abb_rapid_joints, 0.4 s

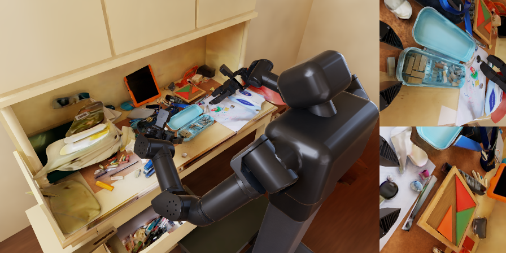R joints -46 -34 31 -78 -18 50 41, 651 -232 36, 53 47 -70, 67 -75 0, 61. L joints -32 33 -24 -90 6 31 -67, 535 116 42, 21 -79 -58, -96 -26 1, 48. Camera -212 686 930, 57 -49 -66, -65 -76 0
T_ROB_R: MoveAbsJ [-45.7,-34.2,31.1,-77.7,-18.2,50.4,40.9], vmax, fine, tool0;
T_ROB_R: g_MoveTo 61.3;
T_ROB_L: MoveAbsJ [-31.7,33.0,-24.4,-90.2,6.1,31.2,-66.8], vmax, fine, tool0;
T_ROB_L: g_MoveTo 47.5;

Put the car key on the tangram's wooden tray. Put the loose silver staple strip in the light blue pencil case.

T_ROB_R: MoveAbsJ [-46.1,-31.9,32.3,-72.9,-17.0,47.2,40.4], vmax, fine, tool0;
T_ROB_R: g_MoveTo 57.2;
T_ROB_L: MoveAbsJ [-31.2,30.8,-25.7,-84.6,4.8,24.3,-66.2], vmax, fine, tool0;
T_ROB_L: g_MoveTo 44.2;
